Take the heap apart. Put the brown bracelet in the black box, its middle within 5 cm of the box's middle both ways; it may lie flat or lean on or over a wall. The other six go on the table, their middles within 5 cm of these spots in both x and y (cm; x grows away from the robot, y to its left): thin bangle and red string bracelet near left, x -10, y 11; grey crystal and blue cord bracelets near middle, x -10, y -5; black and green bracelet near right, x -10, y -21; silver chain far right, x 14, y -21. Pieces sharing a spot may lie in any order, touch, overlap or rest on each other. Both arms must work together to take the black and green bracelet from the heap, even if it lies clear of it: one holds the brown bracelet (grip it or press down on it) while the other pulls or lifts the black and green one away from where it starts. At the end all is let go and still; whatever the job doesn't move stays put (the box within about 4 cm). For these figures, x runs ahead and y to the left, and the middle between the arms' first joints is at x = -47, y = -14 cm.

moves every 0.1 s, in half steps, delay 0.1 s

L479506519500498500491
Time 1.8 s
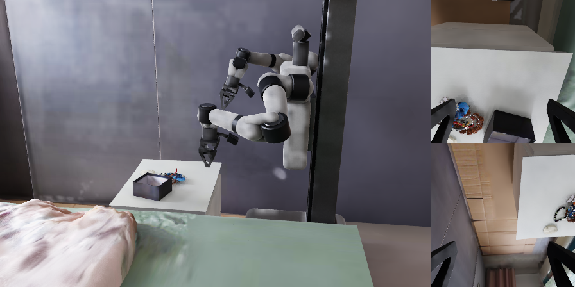C521 R511650763469595502484497401090e594616809 L495680669498600501489501401089e548624603

L458510543500496502491
L431512569501496504479
L413508581501496506484e424534574
L406508589501494506476e419518581
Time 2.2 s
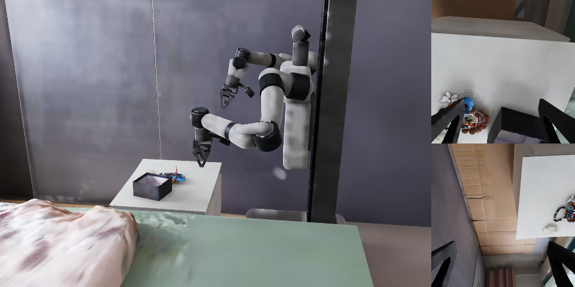C521 R511650763469595502484497401090e594616809 L487685677499600500492500400067e541632611

L402502591503494510485
L407504594503494508476
L417512595501496504485e429498597
L418516591501498504477e434482599
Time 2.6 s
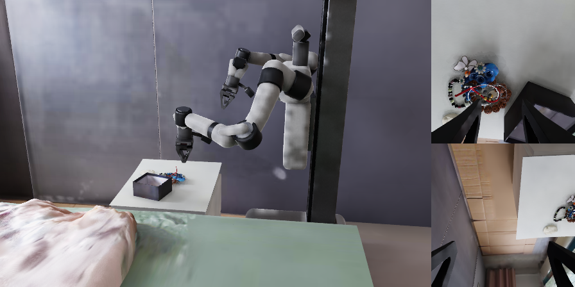C521 R511650763469595502484497401090e594616809 L468688693496600500498500400035e527637628

L412510590503496506486
L441520565503498504490
L470530545e477484550
L487528520e487478520
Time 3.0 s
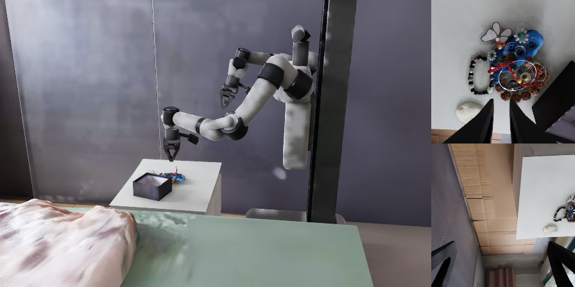C521 R511650763469595502484497401090e594616809 L455694707495600500500500400015e517635646

L492522501
L497510505
L499508506
L501504506e496486499
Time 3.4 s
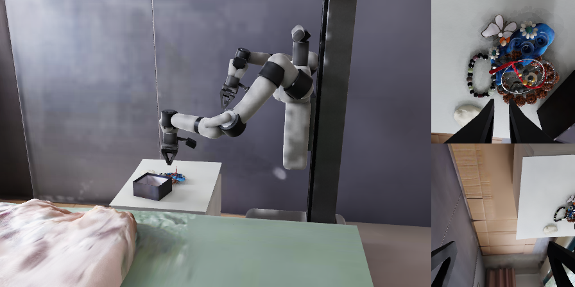C521 R511650763469595502484497401090e594616809 L453698707494600500501500400014e516633648

L501502504e496486499
L498496502
L498496502
L498496502
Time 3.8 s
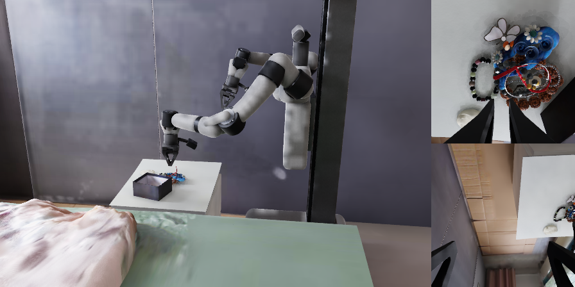C521 R511650763469595502484497401090e594616809 L454699708494600500500500400014e515632648

L498496502
L498496502
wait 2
L499514496
L501528494
L503540493
L508544497
L506536501
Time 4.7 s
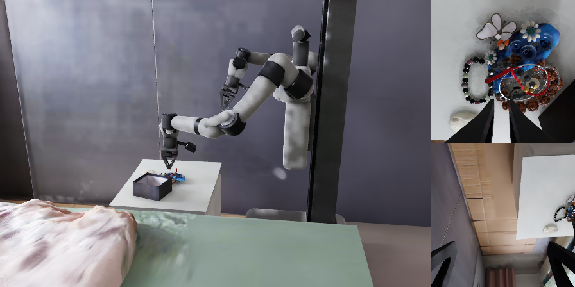C521 R511650763469595502484497401090e594616809 L453704706493600499500499400014e515632649

L503524506
L501516504
L503514504
L502508502500500500495
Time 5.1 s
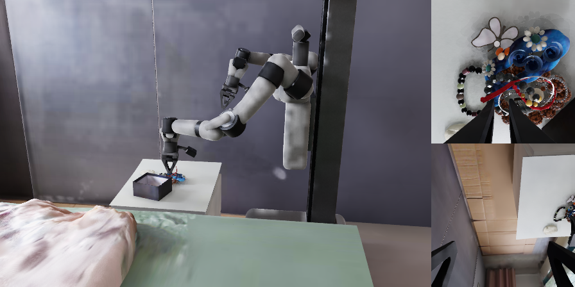C521 R511650763469595502484497401090e594616809 L453708706493600500500500400014e516634650

L504506501500500500495
L504504501500500500495
L504504501500500500495
L502504502500500500495
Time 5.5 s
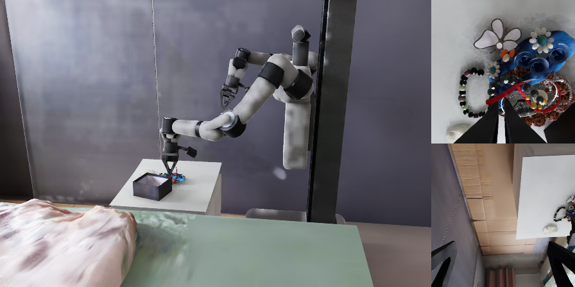C521 R511650763469595502484497401090e594616809 L453708707493600500500500400004e516635650

L504506501
L504506499
L504504499
L502494500500500498508
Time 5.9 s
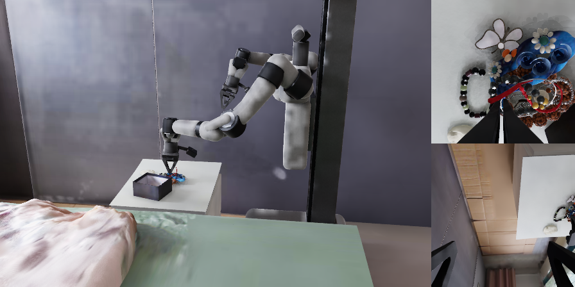C521 R511650763469595502484497401090e594616809 L453708707493600500500500400003e516635650

L502484500
L500470498
L498458498
L493436497
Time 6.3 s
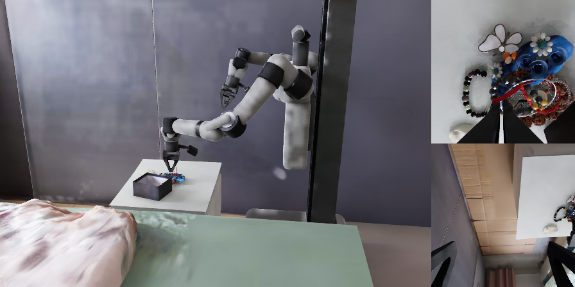C521 R511650763469595502484497401090e594616809 L454706707494600500500500400003e516634649

L493416497
L498428486e493448467
L504452475e496448462
L503476477
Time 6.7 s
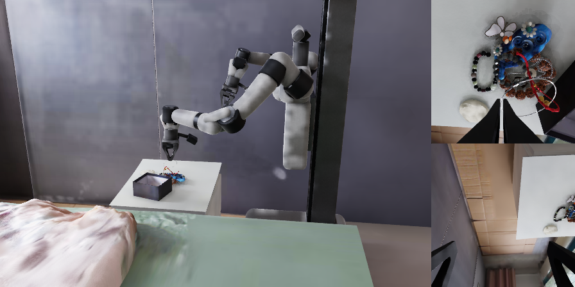C521 R511650763469595502484497401090e594616809 L454693706494600500500500400003e515628645

L499486490
L503494504
L501494506
L501494504
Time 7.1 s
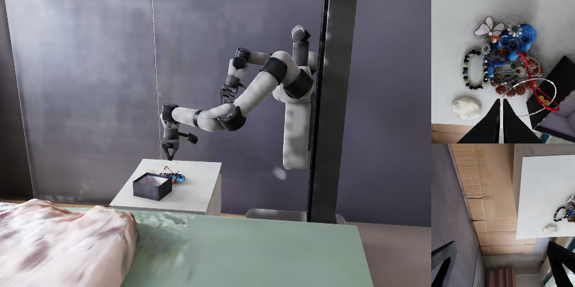C521 R511650763469595502484497401090e594616809 L454692703493600499501499400003e515625642

L501494504
L501496504
L499496504
hold
